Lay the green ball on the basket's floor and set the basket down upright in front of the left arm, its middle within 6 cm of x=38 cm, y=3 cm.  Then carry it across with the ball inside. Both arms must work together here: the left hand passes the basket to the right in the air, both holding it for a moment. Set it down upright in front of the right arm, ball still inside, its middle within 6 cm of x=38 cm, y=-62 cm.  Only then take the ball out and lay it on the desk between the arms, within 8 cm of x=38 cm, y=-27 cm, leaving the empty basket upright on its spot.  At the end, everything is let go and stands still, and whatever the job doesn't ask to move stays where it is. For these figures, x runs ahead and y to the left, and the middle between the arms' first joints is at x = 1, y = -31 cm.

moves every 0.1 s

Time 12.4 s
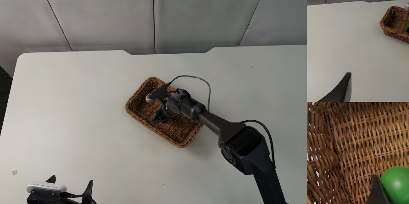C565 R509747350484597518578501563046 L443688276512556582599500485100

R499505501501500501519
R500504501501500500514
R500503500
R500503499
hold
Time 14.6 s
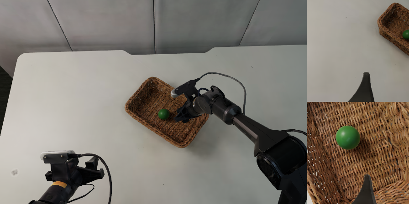C565 R531728344481595523584503554062 L450696294517567572597476499058

R528482498503505505500 L510509522495493493500
R528482497503505504500 L511509522495493493500
R531481494503506505500 L514510524495494493500
R536479491503507505500 L518511528494492491500
R527483495503506504500 L514506522497494494500
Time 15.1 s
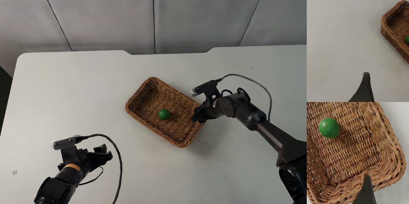C565 R544721342479594528588506547062 L454702302516573566594468513058

R526483493503506504500 L515507521496493494500
R530482491504506504500 L517509522495493494500
R535479487504507504500 L520512525494491492500
R527483492503506504500 L516508520496494494500
R526483490503506504500 L518509519496494494500
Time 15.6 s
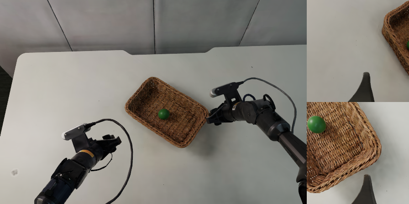C565 R556715338478592534592508539062 L459707310515579560589463526058

R529483487504507504500 L520511519495493494500
R534481483504509504500 L524514522493492492500
R525485488504507503500 L519509517495494494500
R524485488504507503500 L523512517494493493500
R526484485504508503500 L529516518492491492500
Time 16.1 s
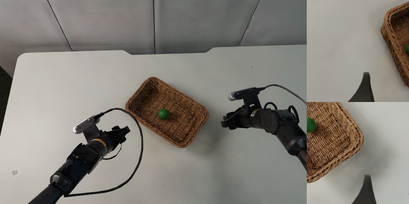C565 R567710332479589540595509530062 L467713317515583553583460539058

R525485485503507503500 L528516517492491492500
R519488488502506502500 L531517517492491492500
R513491490501504502500 L533519517491490491500
R509494491500503502500 L531518514492491492500
R505496493 L533519513491490492500
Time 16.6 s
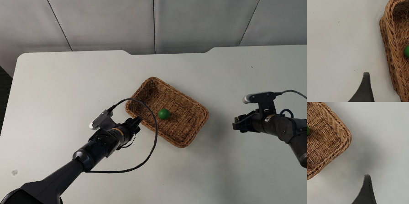C565 R574705328480587545597510523062 L477722323516588544573459555058

R502498495 L533518512491490492500
R501499497 L532517511491490492500
R500499497 L522512506493493495500
R500498497 L518511503494494496500
R500498497 L516511502494495497500
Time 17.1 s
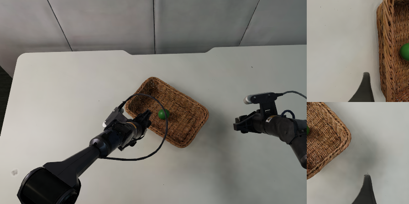C565 R575705328480587545597511523062 L487727328518591538564459565058

R500499498 L515511501494495498500
L514510500494495498500
L512508500495496498500
L510507499496497498500
L509507499496497499500
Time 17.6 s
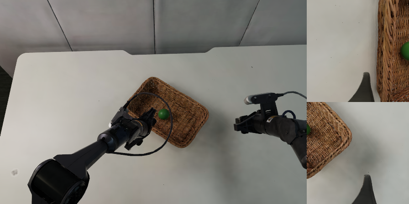C565 R575705327479587544597511523062 L491730329519592535559461571058

L509507499496497499500
L510507500496497499500
L507505499497498499500
L505503498497499500500
L503502497
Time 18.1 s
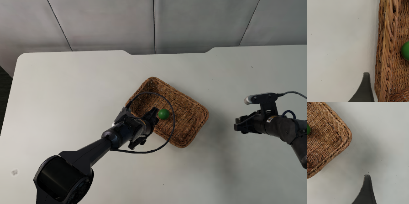C565 R575705327479587544597511523062 L494732330519593533557462573058

L502502497
L502502497
L502502497
L502502498
L501501498
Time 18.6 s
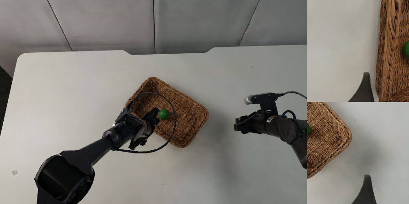C565 R575705327479587544597511523062 L494732329519593531557464574058

hold
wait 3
L501506502
L503512504
L506524509501499499500
L509532515
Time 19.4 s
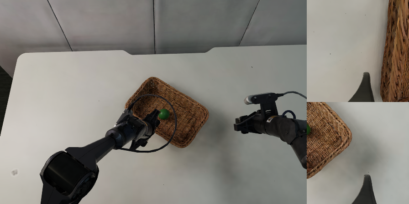C565 R575705327479587544597511523062 L495738329518594529556466575058

L508525514503499498500
L507522514503500498500
L507521515503500499500
L506518514503500499500
L504513511
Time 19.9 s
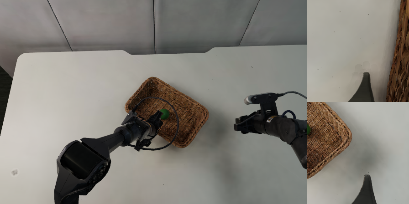C565 R575705327479587544597511523062 L497749332518594530555466576058

L502505509
L501500508503501499500
L501498507
L501498506
L500498506502501499460
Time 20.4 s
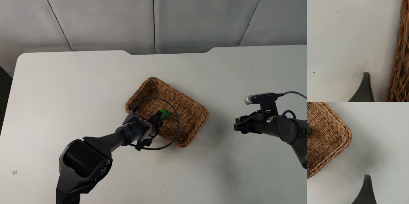C565 R575705327479587544597511523062 L498750333518594530555465576050

L500498506502500499460
L500499505502501500460
L500500503501500500477
L498501500500500500491
L498501500500500500491
L498501500500500500491
L498494500
L498486500
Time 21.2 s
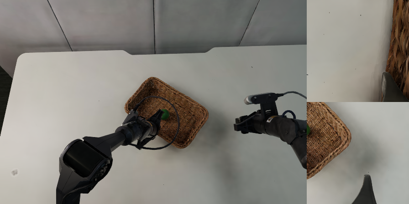C565 R575705327479587544597511523062 L498749334519593532555463575011

L498473500501500500491
L499461500502500499491
L502465502503500498491
L505474503503500497491
L505484504503500498491
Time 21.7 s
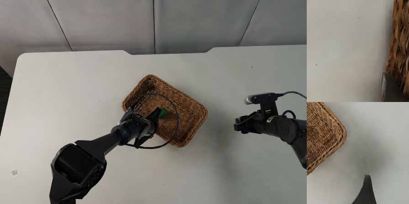C565 R575705327479587544597511523062 L496743333518593531556464575011

L505487504502500498491
L505486504502500498491
L506486504502500498491
L505488504503500498491
L504492503
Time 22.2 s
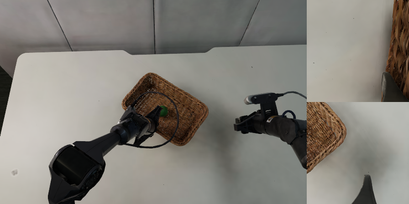C565 R575705327479587544597511523062 L497740334519593532555463575011

L503496501
L503499501
L503499500
L502499500
hold
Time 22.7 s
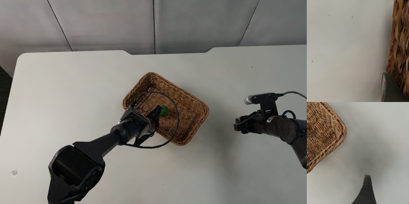C565 R575705327479587544597511523062 L497739334519593532555462575011

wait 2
L498500501
L494500500500502500491
L485501500500503500491
L476502498499505500491
L464504498499506501491
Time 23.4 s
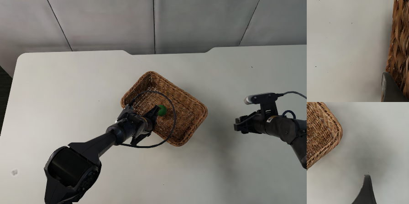C565 R575705327479587544597511523062 L494738334521592533558461571011

L459504497499507501491
L456504497499508501491
L455503497499509501491
L454503496499509501491
L454503494498509501491
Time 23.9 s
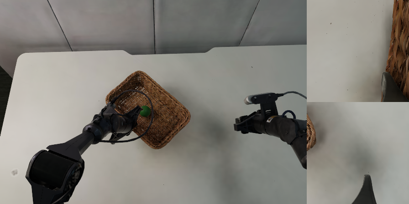C565 R575705327479587544597511523062 L476738335524592531567461564011

L467504492497507500491
L468505490496508500491
L465505489496509500491
L467505488496509500491
L464505488496509499491
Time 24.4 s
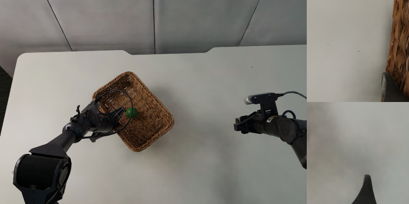C565 R575705327479587544597511523062 L462738335525592529574462556011

L463504487495509498491
L460504486495511498491
L474503487495508498491
L475502489496508497491
L472502490496509497491
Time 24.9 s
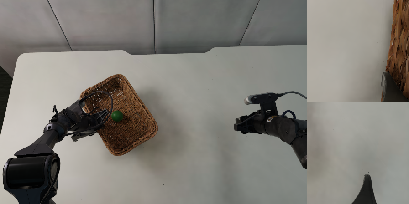C565 R575705327479587544597511523062 L447738333527593526580463547011

L463502489496511497491
L474504490495508496491
L474504489495509496491
L471505488495510496491
L465505487495512496491
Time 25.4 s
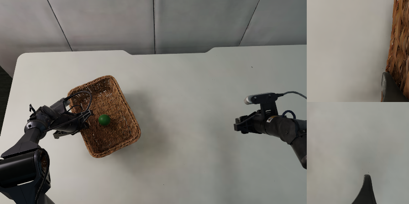C565 R575705327479587544597511523062 L432738333529593523585463538011

L475505487495509496491
L476506487495509496491
L473507487495510496491
L470507487494511495491
L470511486495509495491
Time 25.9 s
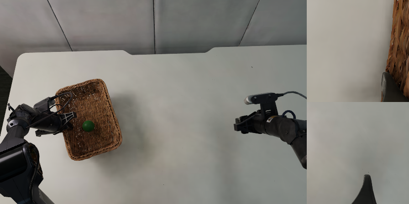C565 R575705327479587544597511523062 L417739333530593520589465528011

L476515486495508495491
L483516486495506494491
L492513487495505494491
L497513488495503494491
L501514488495503494491
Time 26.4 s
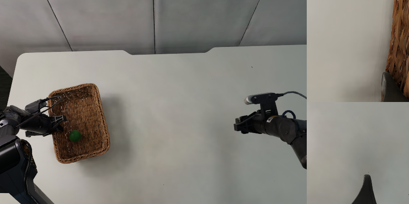C565 R575705327479587544597511523062 L408743332531594517591466524011

L502515488495502494491
L502513489495502494491
L502512490496501494491
L501511491496501494491
L502512490496501494491
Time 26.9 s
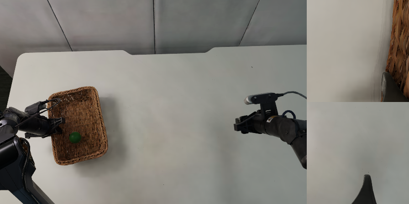C565 R575705327479587544597511523062 L406747331532594516591466523011

L502511491497501494491
L504509490497500495491
L505507491497501495491
L505507492497501495533
L505507492497501495533
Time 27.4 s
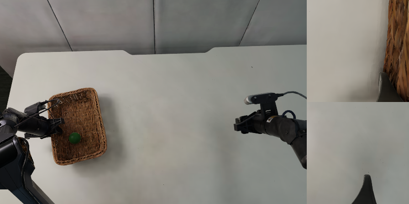C565 R575705327479587544597511523062 L405747331532593516591465522028

L505507491497500495523
L506507490496500495505
L507506491496500495500
L507504492497500496500
L506502494498500497500
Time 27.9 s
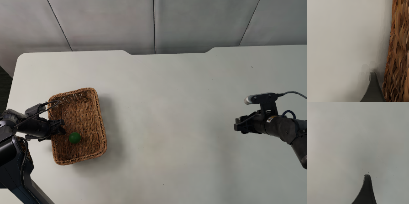C565 R575705327479587544597511523062 L406749330535593514590463523042

L503501496
L502501498
hold
hold
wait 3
L500500500500500500460
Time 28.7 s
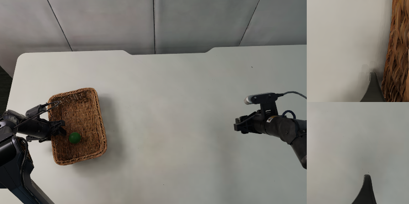C565 R575705327479587544597511523062 L406749329536592513589462524034

L500500500500500500460
L500500500500500500474
L500500501500500500491
L500500500500500500491
L499500500500500500491
R500500500501500500494 L502494501
R500500500500500500494 L504488501
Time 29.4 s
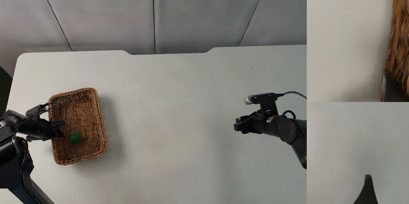C565 R575705327479587544597511523058 L406749329536592513589462524011

L512477502
L519467502500501500491
L531467504501503500491
L539473505501503500491
L534482503
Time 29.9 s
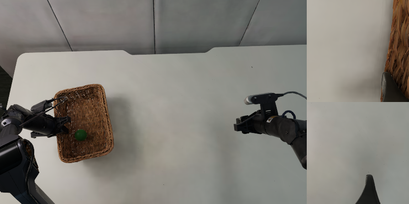C565 R575705327479587544597511523057 L415741330536592512590462521011

L535486504500502500491
R499500501 L538488507501502500491
L541489509502502501491
R492502505498500501500 L543490510503502501491
R486503509495500502500 L544490511503502501491
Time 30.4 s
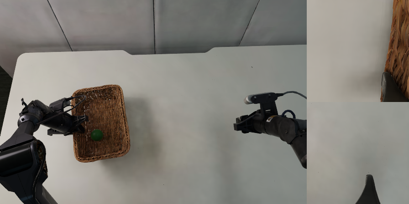C565 R574705328479587544597512522057 L432739330537593507591462517011

R482505511494500503500 L543489511503502501491
R473508512490499503500 L543489511503501500491
R467510513488499504500 L544489511504501500491
R463511513486500504500 L544489512504501500491
R461511511486500503500 L544489512504501500491
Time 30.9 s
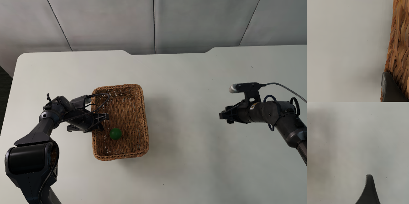C565 R562708334473591532596521520057 L449739331537593505592463512011

R460511510485501503500 L545488512504501500491
R460511509485501502500 L544487514504501500491
R459511506485501501500 L545487516505501500491
R459511504485501501500 L544487516505501500491
R462510502486501500500 L541489515504502500491
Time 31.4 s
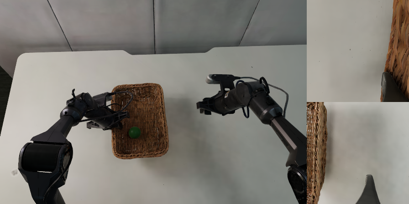C565 R545712339470594515595528514057 L467737333538593503592462508011

R474508500489501500500 L529491513504501500491
R478507498491501499500 L524491512504500500491
R480505498492500499500 L522492512504500500491
R480505498493500499500 L522491512504500500491
R482504497493500499500 L520491512505501500491
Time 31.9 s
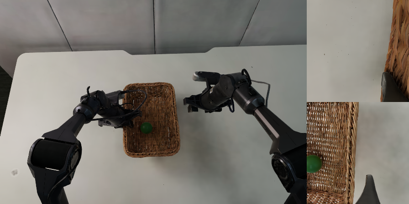C565 R536714340470595505595529510057 L477736334537593502592463507011

R486504496494500499500 L517491511505500500491
R488504496495500499500 L514491511504500500491
R490503497495500499500 L513491511504500500491
R490503497495500499500 L512491512505500500491
R490503496496500499500 L512491510505500500491
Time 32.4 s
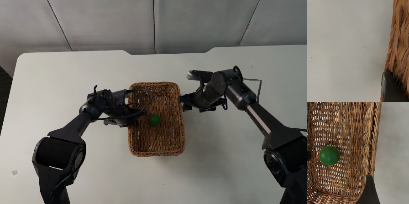C565 R531715341471596501595529508057 L481736335537593502593463505011

R490503496496500499500 L512491510504500499491
R492502496497500499500 L509491510504500499491
R495502496 L506490510504499499491
R498501496 L505490509504499499491
R498501496 L505491509504499499491
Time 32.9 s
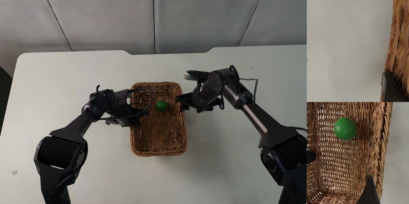C565 R530715341471596500595529507057 L483736335537593502593463505011

R499501496 L505490509505499499491
R499501496 L505490510505499499491
R499501497 L504491508504500500491
R499501498 L502492507504500500491
L501494505
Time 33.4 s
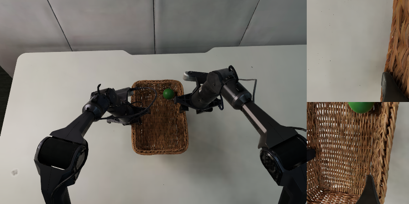C565 R529716340471596498595529507057 L484735336537593504593463504011

L500497503
hold
hold
hold
R499506503500500501500
R498511507499501502500
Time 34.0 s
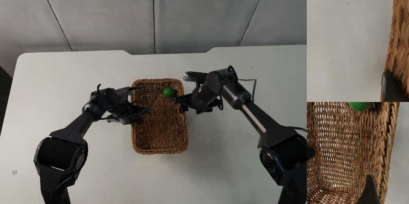C565 R529716340471596498596529506057 L484734337537593505593463504011

R494523509
R491528509500501503500
R490528509501501504500
R492525507502500503500
R493521504
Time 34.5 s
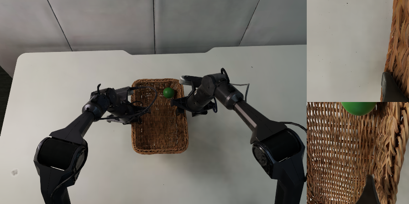C565 R526727342470595496595530505057 L484734337537593505593463504011

R494517503
R494514502
R494512501
R495510501
R495510501
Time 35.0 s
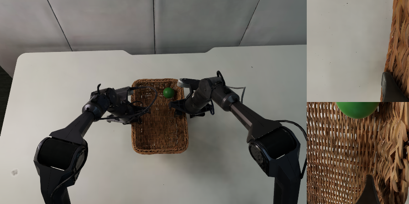C565 R525732342470595497595530505057 L484734337537593505593463504011

R495510501
R495510500
R497507500
R498504500
R498502500501500501460
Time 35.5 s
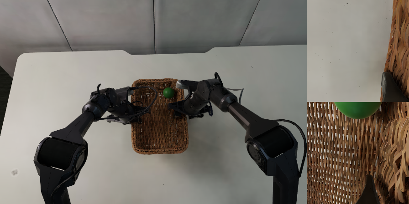C565 R524734342470595497595530505050 L484734337537593505593463504011

R498501500501500501460
R498501500500500501460
R499501501500500501477
R503501501500500500490
R503501501500500500489
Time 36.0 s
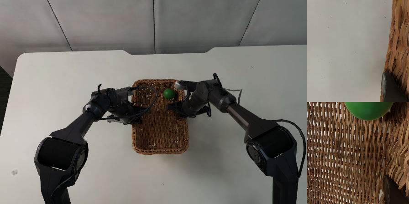C565 R523734342469595497595532506012 L484734337537593505593463504011

R503501501500501500489
R502501501
R502501501
R502501501
R502500501
R502500501
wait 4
L500500500499500500533
L500500500499500500533
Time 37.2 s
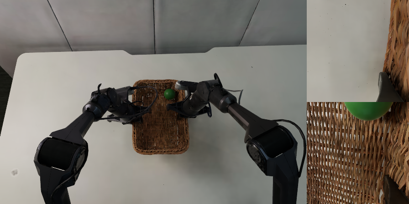C565 R524735342469595496595531505012 L484733338537593506593463503028

L499501499499500500523
R494495501 L499505496498500500505
R492493501 L499505495
R492493501 L499505495
R493494501 L499505495
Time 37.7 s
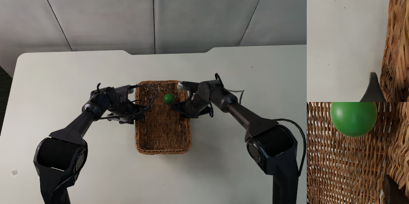C565 R525736342470595496595530504012 L484733338538592507592462504042

R494494500 L494493496
R496496500 L490480497
R501497501 L483469496502500501500
R505498501 L477462496504501501500
R507499501 L477467497505502502500
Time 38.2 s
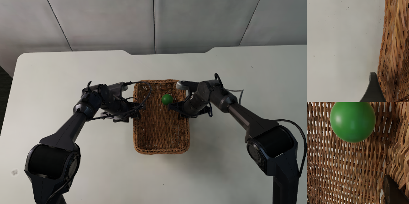C565 R524735342469595497595531505012 L479723337538592509592462504042

R516501499 L472475491507502503500
R526504498500501499490 L467480486511504504500
R527505498 L470485488511504504500
R534505499499503499490 L469487490514504505500
R540505499 L468488490516503506500
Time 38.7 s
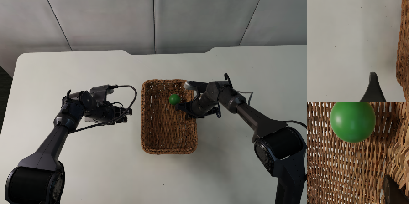C565 R533735342469595498595531503012 L468716331535592518593464497042

R542505498500503499490 L468488489516503506500
R545505498500503499490 L469487489516503507500
R546505497 L469487488516503507500
R547505496499502499490 L469487487516503508500
R533505496 L478491493512502506500
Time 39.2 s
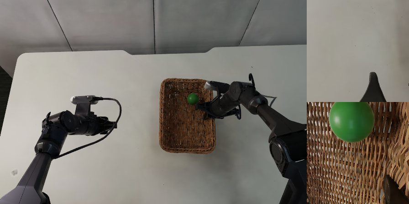C565 R550735342470595500595530499012 L456711324530589534595472489042

R533505496499502500490 L482492494510502505500
R537505495499502500490 L483492493510501506500
R543506494499502500490 L481491490511501506500
R533505495 L486493495508501505500
R533505495499502499490 L489494498507501504500
